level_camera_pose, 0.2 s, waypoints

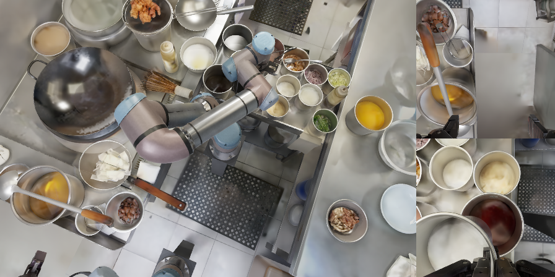R 198 1121 564, 3 100 7, -38 8 -92, 5. L -528 895 -177, -43 88 19, -38 1 -92, 88. Camera 1338, 0 97 25, 100 0 0
R549780391503600507462508408005 L368724206457588519462501408088

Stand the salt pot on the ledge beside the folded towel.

R522780399503600507462507408000
